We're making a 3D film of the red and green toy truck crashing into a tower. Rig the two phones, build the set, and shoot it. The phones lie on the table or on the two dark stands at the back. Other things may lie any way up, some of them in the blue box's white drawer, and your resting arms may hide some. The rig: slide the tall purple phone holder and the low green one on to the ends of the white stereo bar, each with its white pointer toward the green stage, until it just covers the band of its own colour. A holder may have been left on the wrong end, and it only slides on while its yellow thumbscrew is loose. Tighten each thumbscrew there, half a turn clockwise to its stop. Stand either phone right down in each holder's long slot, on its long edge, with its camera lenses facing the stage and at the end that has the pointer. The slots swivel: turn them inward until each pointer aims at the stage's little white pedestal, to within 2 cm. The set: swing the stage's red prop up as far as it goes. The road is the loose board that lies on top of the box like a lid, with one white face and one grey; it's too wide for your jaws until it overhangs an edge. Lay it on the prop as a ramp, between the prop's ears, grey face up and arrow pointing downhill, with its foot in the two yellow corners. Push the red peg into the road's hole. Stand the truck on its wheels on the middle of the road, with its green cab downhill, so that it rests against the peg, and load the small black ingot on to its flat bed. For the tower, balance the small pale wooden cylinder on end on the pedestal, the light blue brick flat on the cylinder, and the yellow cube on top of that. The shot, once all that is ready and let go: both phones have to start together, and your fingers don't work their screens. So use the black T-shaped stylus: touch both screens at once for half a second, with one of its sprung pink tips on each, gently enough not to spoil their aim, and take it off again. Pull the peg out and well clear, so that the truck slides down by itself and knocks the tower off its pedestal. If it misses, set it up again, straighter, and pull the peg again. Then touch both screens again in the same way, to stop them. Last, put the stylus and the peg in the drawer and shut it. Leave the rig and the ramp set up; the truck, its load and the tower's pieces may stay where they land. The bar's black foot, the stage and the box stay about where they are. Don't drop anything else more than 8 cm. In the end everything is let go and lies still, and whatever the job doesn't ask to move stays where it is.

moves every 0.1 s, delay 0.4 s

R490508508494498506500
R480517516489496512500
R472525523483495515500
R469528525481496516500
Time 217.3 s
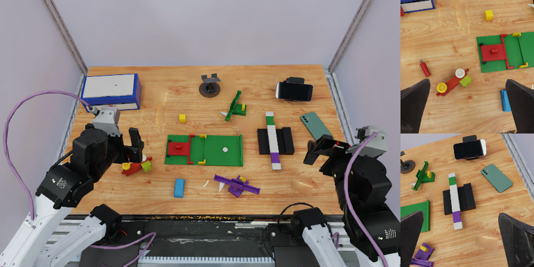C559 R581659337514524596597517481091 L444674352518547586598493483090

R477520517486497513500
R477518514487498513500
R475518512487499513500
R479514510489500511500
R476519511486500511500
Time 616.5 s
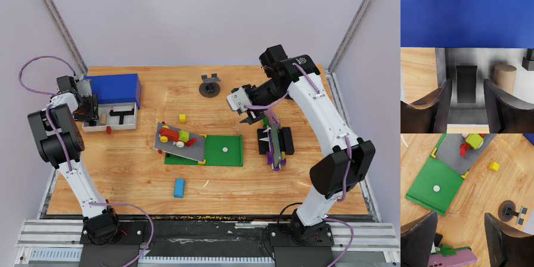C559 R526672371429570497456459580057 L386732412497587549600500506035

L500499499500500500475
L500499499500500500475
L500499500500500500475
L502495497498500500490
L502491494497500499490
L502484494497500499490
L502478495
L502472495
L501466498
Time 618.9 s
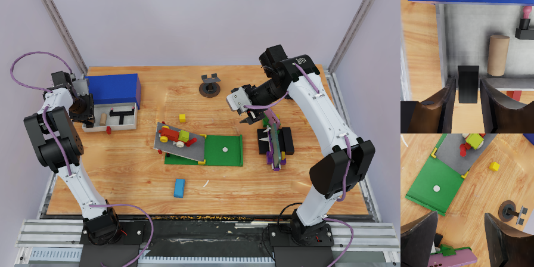C559 R526673372429570497456459580057 L388724404498591541600499508026

L501502502
L501507501
L501507501
L501507501
L501507500
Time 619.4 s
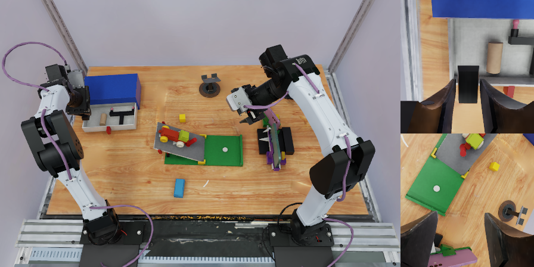C559 R526673372429570497456459580057 L387715407495587548600502507026

L502507500
L502507499
L502508498
L502508497
L502507497
L501507497
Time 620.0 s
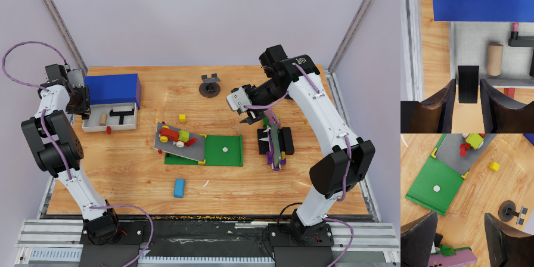C559 R526673372429570497456459580057 L386714408495587550600502507026

L501504498
L500502499
hold
hold
hold
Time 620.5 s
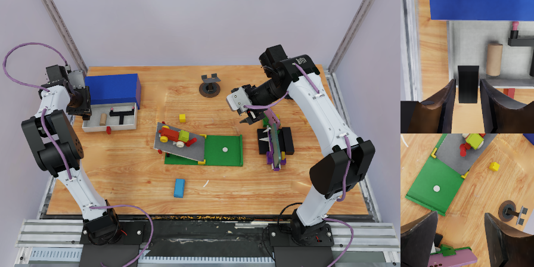C559 R526673372429570497456459580057 L387716407496587549600501507026

L512494493494505500490
L525488485489510500490
L526486483488511500490
L538472488489517502490
L548462491489521503490
L555452494490525505490
L558449494490527506490
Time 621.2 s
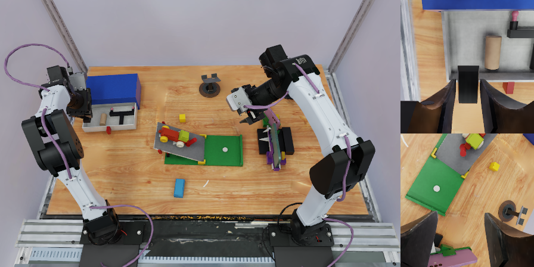C559 R526673372429570497456459580057 L391715404500591541600500500026

L556455489489527507490
L552461483488526507490
L547470480488525508490
L542473479489523508490
L532479480491519508490
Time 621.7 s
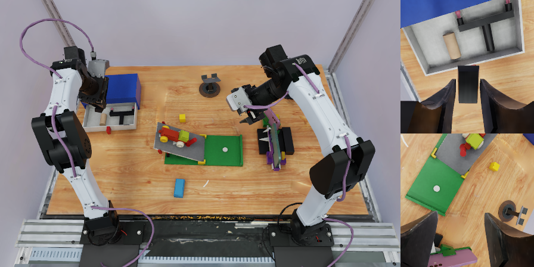C559 R526673372429570497456459580057 L410699407508593537596503472026

L531482481492519508490
L533483482494520508490
L528486485495517508490
L533488485496519508490
L534490485497520508490
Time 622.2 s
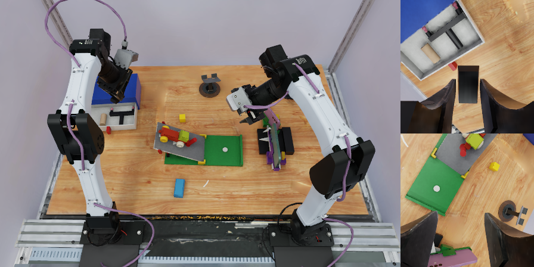C559 R526673372429570497456459580057 L428689405512595527584505445026

L526491487497516507490
L530494486498518508490
L531497485498520508490
L524498486499517508490
L528502483498518508490
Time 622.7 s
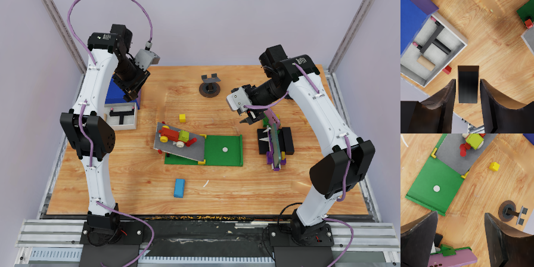C559 R526673372429570497456459580057 L443686403514597522568507427026

L529506482498519508490
L523507483498516508490
L526511480498518508490
L527510480499519508490
L521507482501517507490
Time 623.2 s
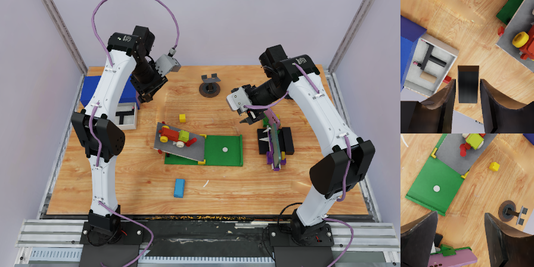C559 R526673372429570497456459580057 L456687399514598517547509412026

L523504479502518506490
L523504478502519506490
L519501479503517506490
L518500478502517505490
L514500478502515505490
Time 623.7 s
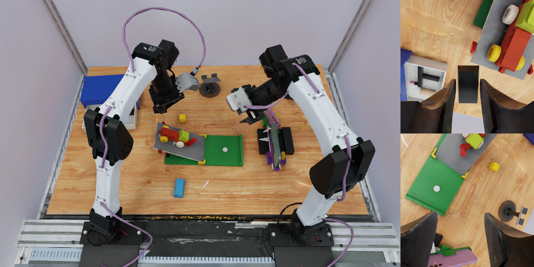C559 R526673372429570497456459580057 L467696393511599508528505404026

L509499480502513505490
L507496481502511505490
L504492486503508504490
L501491488503506504490
L499490488502505504490
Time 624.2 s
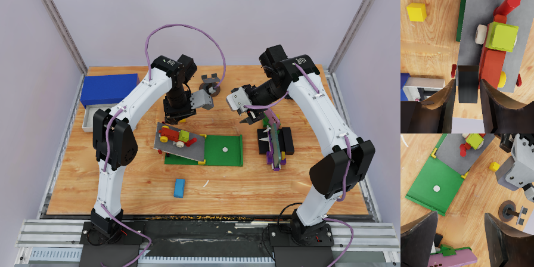C559 R526673372429570497456459580057 L476703385508600503507502400026

L498490487502505504490
L499490486502505504490
L498492485501506504490
L498491486501505504490
L498490487502505503490
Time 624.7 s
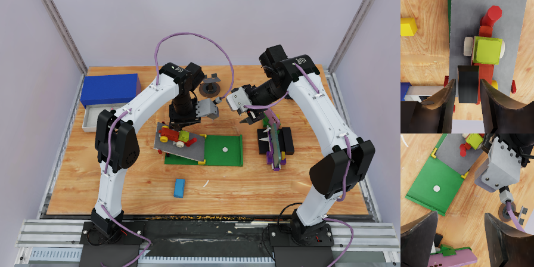C559 R526673372429570497456459580057 L479706382506600502501502400026

L497488490502504503490
L495487491502503503490
L494486492502502503490
L494486493502502503490
L494486493502502503490
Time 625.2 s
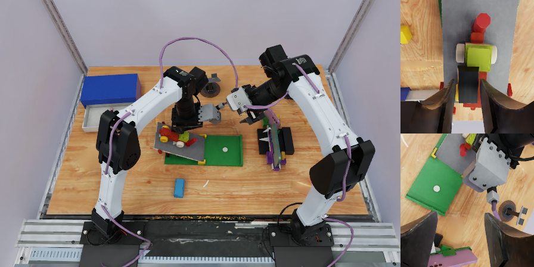C559 R526673372429570497456459580057 L481707380506600501497501400026

L494486492502502503490
L494487493502501503490
L495489493
L495495495
L497501498
L498504499
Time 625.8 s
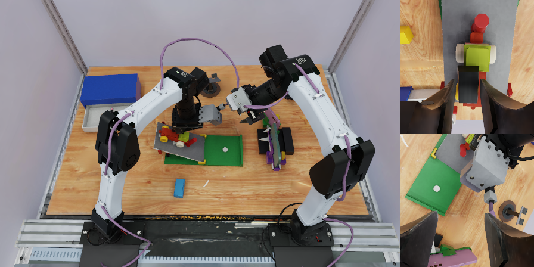C559 R526673372429570497456459580057 L480704379504600503495503400026

L500504500
L500504500
L501503500
L501503501
L501503501
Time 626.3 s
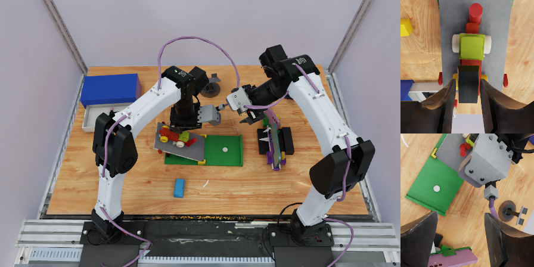C559 R526673372429570497456459580057 L479703378503600503495503400026

L501503501
L501503501
L501503501
L501503501
L501503501
L501502501
L501502501
L501502501
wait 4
L499503501500501500490
L497507501
L496509501
L494511500499501501490
L494508500499501501490
L493507500499501501490
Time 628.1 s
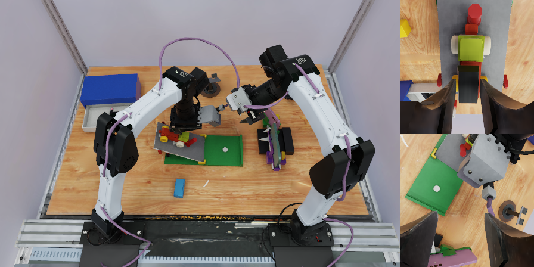C559 R526673372429570497456459580057 L479704378502600503495503400026

L492507499
L490508498498501502490
L490508498498502503490
L490508498498502504490
L490508498497502504490
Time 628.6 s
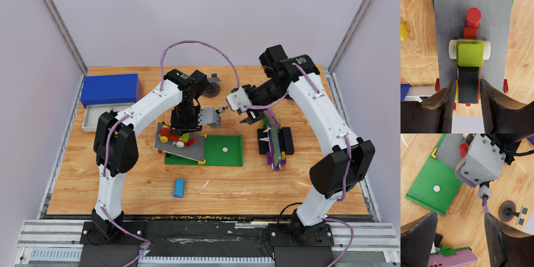C559 R526673372429570497456459580057 L480707378503600502495502400026

L490508497497502504490
L490508497497502504490
L490508498497502504490
L490508497498501504490
L490508498498501504490
L490508497498501504490
L490508497497501504490
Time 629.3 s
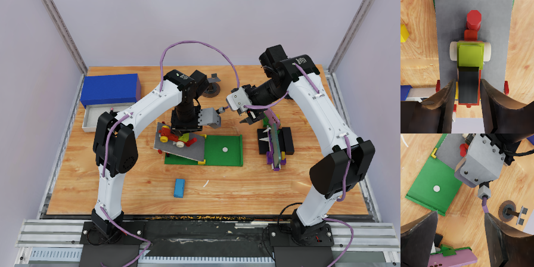C559 R526673372429570497456459580057 L480707378503600502494502400026

L490508497497501504490
L489508498497501504490
L488507498497500504490
L488507498497500504490
L487507499497500504490
L487507499498500504490
L486507499498500504490
L487507499498500504490
L487507499497500504490
L487507499497500505490
L487507499497500504490
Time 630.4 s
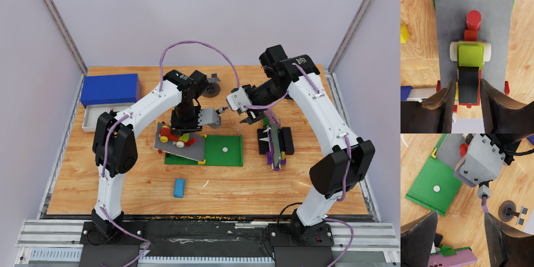C559 R526673372429570497456459580057 L480707378504600502493503400026

L487507499497500505490
L487507499497500505490
L487507499497500505490
L487507499497500505490
L488508499497500505490
L489510500497499505490
L490511500497500505490
L490513500497500505490
L491513500497500505490
L491514500497500506490
L491514501497500506490
L491514500497500506490
L491514500497500506490
L491514500497500506490
L491514500497500506518
L491514501497500506518
L491514500497500506517
L492508500498500504500
L495500500
L498496500
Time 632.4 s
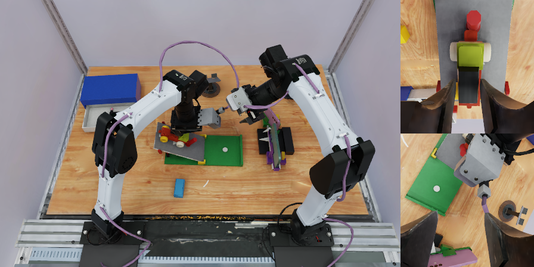C559 R526673372429570497456459580057 L479708379502600502493502400041

L499497499
L499494497499500500500
L498491495498500500500
L498487495
L501484497
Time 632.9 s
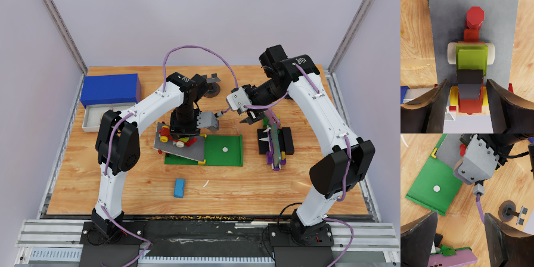C559 R526673372429570497456459580057 L477711379498600500493500400042

L503480499500500499500
L504478500
L506477501
L506479502501499498500
L508482504
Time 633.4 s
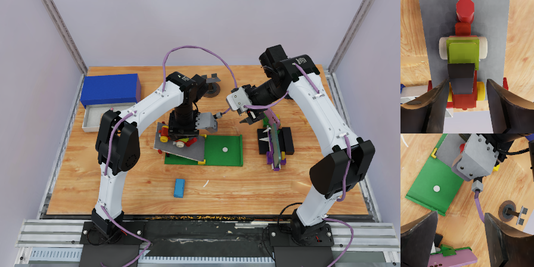C559 R526673372429570497456459580057 L476708377496600497493497400042

L508487504501499498500
L506492503
L505496501
L504497500
L505497501
